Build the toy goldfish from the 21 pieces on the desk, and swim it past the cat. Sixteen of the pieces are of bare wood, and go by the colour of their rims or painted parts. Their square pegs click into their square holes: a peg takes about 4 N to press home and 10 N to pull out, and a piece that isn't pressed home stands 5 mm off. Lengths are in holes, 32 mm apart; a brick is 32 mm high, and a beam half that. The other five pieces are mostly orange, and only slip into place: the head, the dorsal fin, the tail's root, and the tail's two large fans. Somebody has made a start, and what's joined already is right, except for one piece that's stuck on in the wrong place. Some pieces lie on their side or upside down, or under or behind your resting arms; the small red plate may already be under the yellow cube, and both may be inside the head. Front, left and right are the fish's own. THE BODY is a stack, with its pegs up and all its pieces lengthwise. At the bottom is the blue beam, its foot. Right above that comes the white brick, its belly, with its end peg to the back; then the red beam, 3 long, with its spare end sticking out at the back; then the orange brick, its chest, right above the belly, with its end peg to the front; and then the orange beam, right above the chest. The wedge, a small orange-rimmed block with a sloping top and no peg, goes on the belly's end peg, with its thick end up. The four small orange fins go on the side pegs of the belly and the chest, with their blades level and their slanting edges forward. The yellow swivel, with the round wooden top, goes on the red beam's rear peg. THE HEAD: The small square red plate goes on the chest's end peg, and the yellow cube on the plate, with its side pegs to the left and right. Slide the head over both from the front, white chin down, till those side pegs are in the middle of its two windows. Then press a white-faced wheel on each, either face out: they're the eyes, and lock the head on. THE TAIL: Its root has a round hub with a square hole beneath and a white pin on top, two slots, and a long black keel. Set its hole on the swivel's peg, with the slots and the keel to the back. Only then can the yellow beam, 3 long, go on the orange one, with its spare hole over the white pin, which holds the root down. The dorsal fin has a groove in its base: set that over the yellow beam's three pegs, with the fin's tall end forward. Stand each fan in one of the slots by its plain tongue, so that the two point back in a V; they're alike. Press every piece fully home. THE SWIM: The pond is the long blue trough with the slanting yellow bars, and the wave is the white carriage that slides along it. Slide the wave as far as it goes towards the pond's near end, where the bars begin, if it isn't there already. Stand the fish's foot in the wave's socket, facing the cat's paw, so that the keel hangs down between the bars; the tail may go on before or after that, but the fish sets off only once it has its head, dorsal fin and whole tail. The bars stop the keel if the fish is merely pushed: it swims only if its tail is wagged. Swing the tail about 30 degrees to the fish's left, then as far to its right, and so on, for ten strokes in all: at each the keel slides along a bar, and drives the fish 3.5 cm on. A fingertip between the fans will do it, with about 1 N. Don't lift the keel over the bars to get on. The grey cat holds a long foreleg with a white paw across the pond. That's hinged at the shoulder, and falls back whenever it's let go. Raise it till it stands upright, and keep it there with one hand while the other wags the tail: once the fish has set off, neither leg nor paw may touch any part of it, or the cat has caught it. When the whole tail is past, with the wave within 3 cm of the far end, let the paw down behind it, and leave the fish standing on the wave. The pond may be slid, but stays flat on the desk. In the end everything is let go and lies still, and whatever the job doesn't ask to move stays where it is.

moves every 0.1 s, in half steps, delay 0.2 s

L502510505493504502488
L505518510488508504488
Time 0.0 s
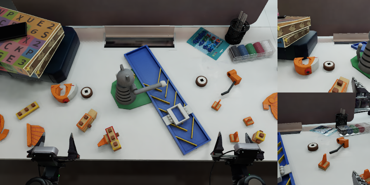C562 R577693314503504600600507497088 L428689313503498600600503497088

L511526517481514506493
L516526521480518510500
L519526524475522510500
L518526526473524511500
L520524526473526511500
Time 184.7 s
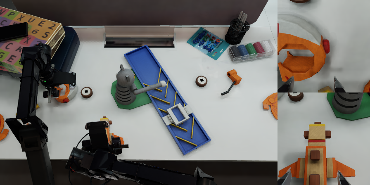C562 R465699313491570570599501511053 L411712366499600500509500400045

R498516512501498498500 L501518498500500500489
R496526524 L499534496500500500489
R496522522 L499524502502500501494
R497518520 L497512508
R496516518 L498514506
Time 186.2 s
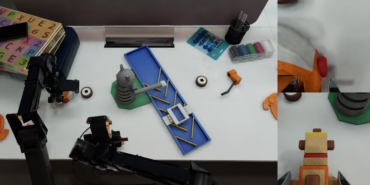C562 R463707321491570570599500512053 L412725365500600498509498400035

L499492504
L499492504
L497494501
L497496501
hold
hold
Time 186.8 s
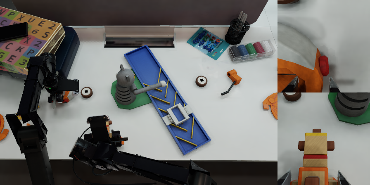C562 R464707321491570570599500512053 L412725365500600499509499400035

L500500500501500503500
L502498501502500505500
L502496501
hold
hold
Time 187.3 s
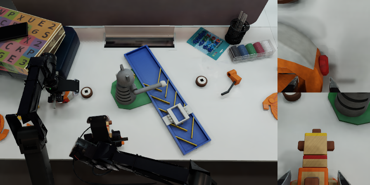C562 R464707321491570570599500512053 L412724365498600500508500400035

hold
hold
R500500500500500500460 L500500500500500500466
R500500500500500500460 L500500500500500500466
R500500500500500500460 L500500500500500500480
R500500500500500500470 L500500500500500500483
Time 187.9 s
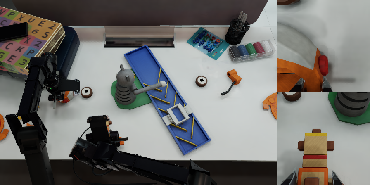C562 R464707321491570570599500512035 L412724365497600501508501400019

R500500500501500498470 L500500500500500500483
R500500500501500498470 L500500500500500500483
R500488500 L500478500
R502474501 L500458500
R503458499 L509444499504496495490
R500446500 L518446498508490490490
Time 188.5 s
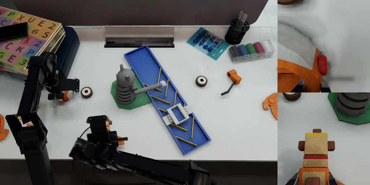C562 R464707321492571570599499512031 L412722366497600502508502400018

R502444501506496506490 L535456502515484482490
R506450502510490512490 L547466506521480476490
R504454506513486517490 L552476508525478471490
R499452508517484523490 L552476508526478469490
R499460510517484525490 L553472506527478467490
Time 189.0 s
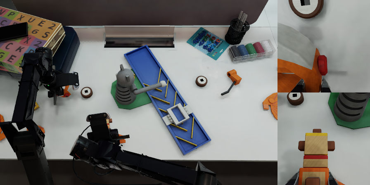C562 R465699320487570570599501517031 L418711365507599511519510402018

R495464509517482525490 L554470502525480466490
R497464509518482526490 L556470497524482464490
R500464506520482526490 L556470492524482464490
R500468506520484526490 L558470487522484461490
R498472506518484526490 L559470483523486459490
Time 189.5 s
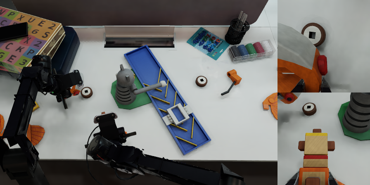C562 R468697321468560573594512531031 L429706362526592530539519410018

R496474505517484525490 L557470478517486457490
R494476504517484525490 L554472475514482456490
R494474506517486525490 L534480489490456452490
R494474506515488524490 L518486504468434446490
R492470506510492519490 L507492509454420443490
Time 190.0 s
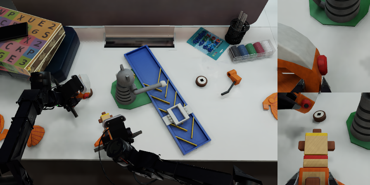C562 R470697321454550573588519543031 L439702355543578544555516418018

R490466503508496513490 L504496506449416441490
R490468503507498511490 L504496506449416441490
R490472503505500510490 L504496506449416441490
R491474501505500510490 L504496508449416441490
R493474502503500510490 L502496507447414441490
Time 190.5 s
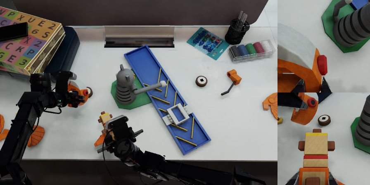C562 R470698321447543573585521549031 L441700355546576546589461475018

R493478502504500508490 L502496507447414441490
R496486501 L504498508447416441490
R496490501 L504498506447416441490
R497494501 L502498505447416441490
L502498507446414443490
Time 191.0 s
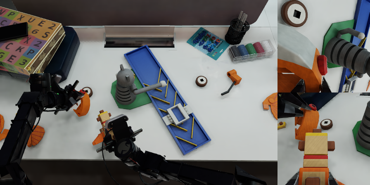C562 R469695321445540574584524549031 L441700355547576546555434551018

L502500507446414443490
L510492512468442446490
L517484519490468452490
L522472521506486453490
L525464520510494455490
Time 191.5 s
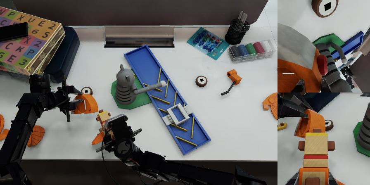C562 R469694321445540574584524549031 L441701355549574546492451587018

L527462514510498455490
L526460509510500455490
L525458502508504454490
L523456495508508454490
L519458488507512458490
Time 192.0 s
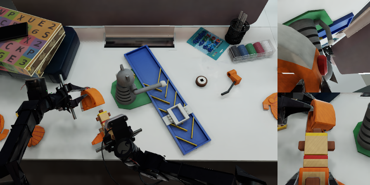C562 R469694321445540574584524549031 L446696357566553553468456584018

L519460483506512464490
L514468486506510472490
L511478487504508482490
L509488486504506489490
L510492484503506491490
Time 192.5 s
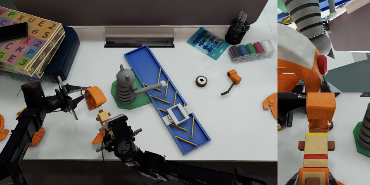C562 R469694321445540574584524549031 L450689354581529550460465585018

L509492486503506492490
L509492486505506493490
L510492484505506493490
L508494488504506495490
L506492494503506497490
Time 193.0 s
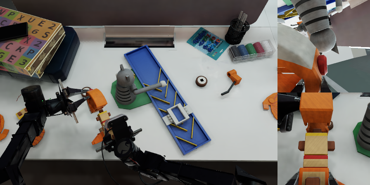C562 R469694321445540574584524549031 L451688351584524549460467585018

L505494498503504497490
L505494498
L503494499
L503494499
hold
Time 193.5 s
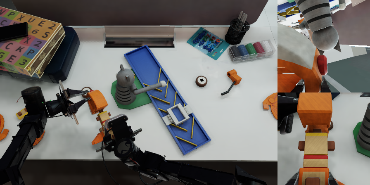C562 R469694321445540574584524549031 L452688350585523548460467586018

hold
hold
hold
hold
hold
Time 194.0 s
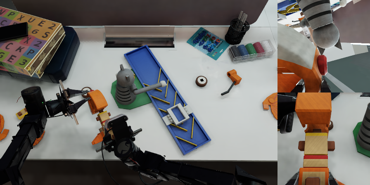C562 R469694321445540574584524549031 L452687349585522547461466586018

L503504497
L507504492502500501490
L508506490
L505504491
L505504493
L505504493
L502502494
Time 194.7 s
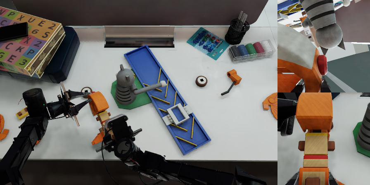C562 R469694321445540574584524549031 L453688348586521547462465586018

L497502497
L499502497
L503504499
L503504497
L501504496
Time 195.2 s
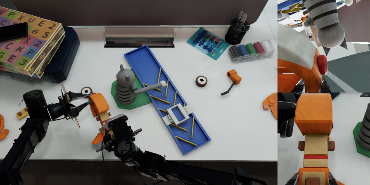C562 R469694321445540574584524549031 L454688347586521547462465586018

L500504494
L502504494
hold
hold
hold
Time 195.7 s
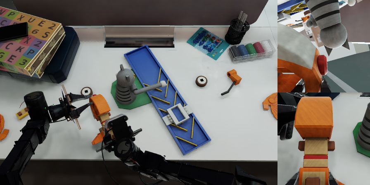C562 R469694321445540574584524549031 L455689346586521547462465586018

hold
hold
hold
hold
L501498498501500503490
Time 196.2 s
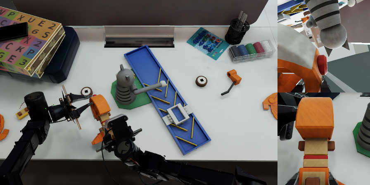C562 R469694321445540574584524549031 L455689346585521547461465585018

L501496496505502504490
L502500494
L501504496
L503504492
L505504491
